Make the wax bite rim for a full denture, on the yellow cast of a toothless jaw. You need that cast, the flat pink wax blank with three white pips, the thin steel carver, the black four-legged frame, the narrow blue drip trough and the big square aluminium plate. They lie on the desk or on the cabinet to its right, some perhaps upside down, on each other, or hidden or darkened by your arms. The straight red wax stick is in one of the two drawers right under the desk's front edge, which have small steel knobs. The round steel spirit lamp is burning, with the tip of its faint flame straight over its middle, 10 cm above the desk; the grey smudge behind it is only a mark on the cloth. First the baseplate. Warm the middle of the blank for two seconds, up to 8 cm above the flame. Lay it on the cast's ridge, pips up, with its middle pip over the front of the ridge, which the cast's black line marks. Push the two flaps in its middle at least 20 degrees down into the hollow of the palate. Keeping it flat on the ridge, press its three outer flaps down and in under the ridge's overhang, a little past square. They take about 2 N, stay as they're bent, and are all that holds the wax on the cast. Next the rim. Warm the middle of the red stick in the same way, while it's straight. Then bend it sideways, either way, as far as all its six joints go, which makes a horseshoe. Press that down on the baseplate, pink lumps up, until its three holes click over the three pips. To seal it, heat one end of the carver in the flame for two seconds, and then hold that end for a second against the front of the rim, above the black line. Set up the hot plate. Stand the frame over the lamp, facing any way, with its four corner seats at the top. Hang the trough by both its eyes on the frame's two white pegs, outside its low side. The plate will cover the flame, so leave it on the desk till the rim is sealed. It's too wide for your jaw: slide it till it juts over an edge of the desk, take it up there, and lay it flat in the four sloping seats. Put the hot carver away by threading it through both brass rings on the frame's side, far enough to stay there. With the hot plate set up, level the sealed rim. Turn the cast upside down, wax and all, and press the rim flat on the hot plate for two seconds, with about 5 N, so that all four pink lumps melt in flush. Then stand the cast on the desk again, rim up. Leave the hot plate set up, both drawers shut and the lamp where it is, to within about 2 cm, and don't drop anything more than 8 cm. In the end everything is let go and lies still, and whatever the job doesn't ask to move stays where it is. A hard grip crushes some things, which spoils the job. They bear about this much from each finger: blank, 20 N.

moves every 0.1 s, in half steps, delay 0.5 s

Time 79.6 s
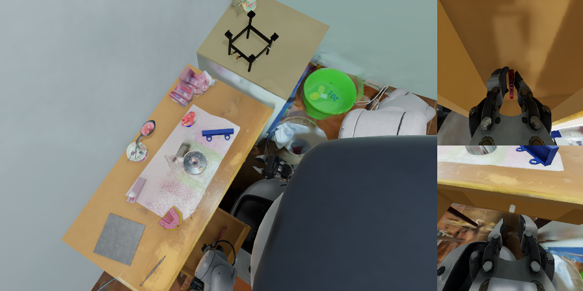C575 R535729294414540532535499594028e626647313 L493739210492600504416491553011e505655131

L500476500
L500452500
L495424506
L495410511501498502490
L490414540506488501490
L484422566509480498490e388478543
L481430589513476498490
L468434591510476503490
L472438597510474500490e383452594
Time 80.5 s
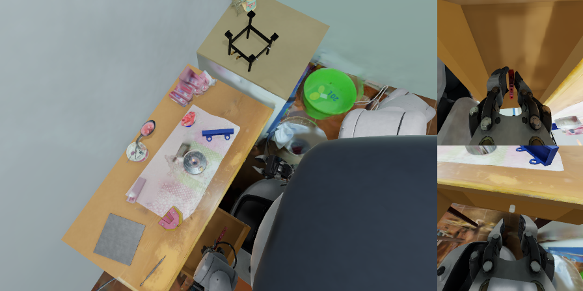C575 R535729294414540532535499594028e626647313 L494726211492600503415492553011e500653133

L471438599511476502490
L474450586511478502490
L483462575510480500490
L485468568507480500490e466478562
L491478542504490499490e471472541
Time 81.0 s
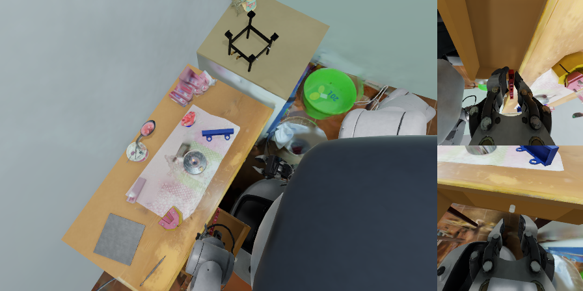C575 R535729294414540532535499594028e626647313 L491709231495599510404492528011e478647146

L489480543504490499490
L487480557506482498490
L488472571509480498490
L492482543504488499490e478472538
L492484546506488498490e477464539
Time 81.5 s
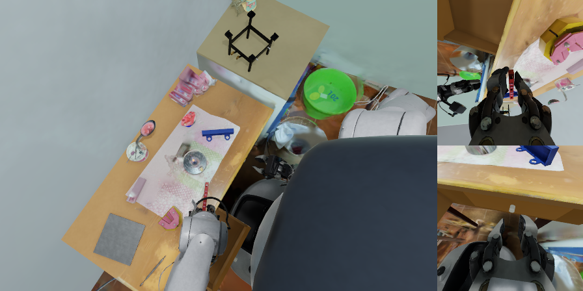C575 R535729294414540532535499594028e626647313 L487699249494598517401492510011e466641164

L483482557507482500490
L486478565507480500490
L493484545504486499490
L494486539504490499490e486472532
L493488538506490498490e484464532
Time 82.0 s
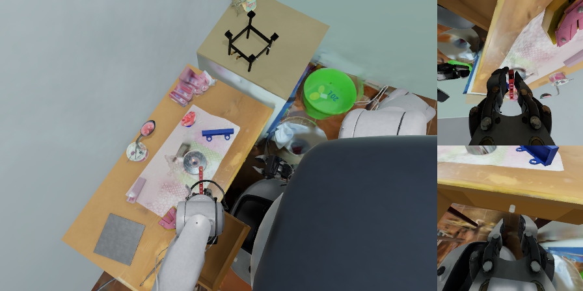C575 R535729294414540532535499594028e626647313 L485695261493598520400494495011e463638174

L489488533504490502490
L493492525503492500490
L498494524502494499490
L497494520502494499490e490468520
L497494517e486462518
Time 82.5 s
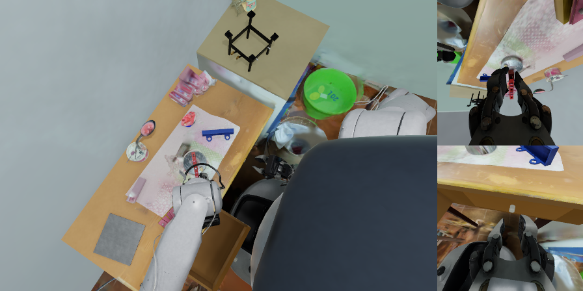C575 R535729294414540532535499594028e626647313 L482691274492597524402496481011e461634183

L491494514501498502490
L496496515503496500490
L499494516503494500490
L500494510e497486510
L499496506e496486505
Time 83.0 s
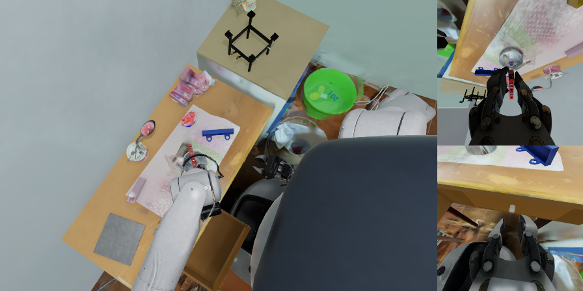C575 R535729294414540532535499594028e626647313 L481690279491596525403497475011e459629188

hold
hold
hold
hold
hold
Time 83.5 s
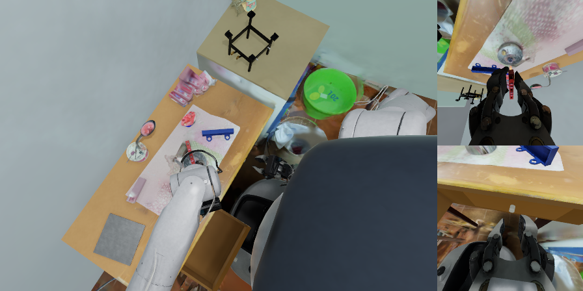C575 R535729294414540532535499594028e626647313 L481689281490596526404497472011e459626190

hold
hold
hold
hold
hold
hold
